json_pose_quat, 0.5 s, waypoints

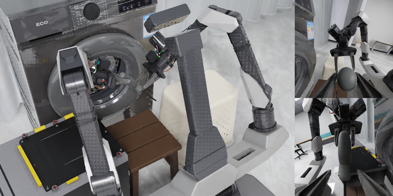R 292 10 592, -13 91 -40, 96 1 -29, 50. L 306 73 634, -16 -91 -39, -97 6 25, 32. Camera -581 575 1467, 61 -42 -67, -56 -83 0
{"right": {"position": [0.292, 0.010, 0.592], "rotation": [0.467, -0.641, -0.536, -0.289], "gripper": 0.050}, "left": {"position": [0.306, 0.073, 0.634], "rotation": [0.467, 0.618, -0.559, 0.297], "gripper": 0.032}}

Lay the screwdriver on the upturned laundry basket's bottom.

{"right": {"position": [0.292, 0.024, 0.588], "rotation": [0.468, -0.637, -0.539, -0.292], "gripper": 0.000}, "left": {"position": [0.306, 0.072, 0.634], "rotation": [0.468, 0.618, -0.558, 0.296], "gripper": 0.000}}
